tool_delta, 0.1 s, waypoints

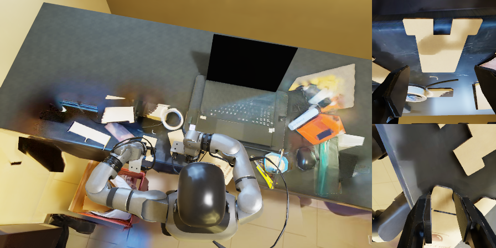R 29 1093 228, 5 100 -2, 33 0 94, 26. L -178 1064 264, 8 94 32, -97 0 25, 80. Camera 1107, 0 94 33, 100 0 0

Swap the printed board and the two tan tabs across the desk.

R501500467501500500474 L498500500500500499500
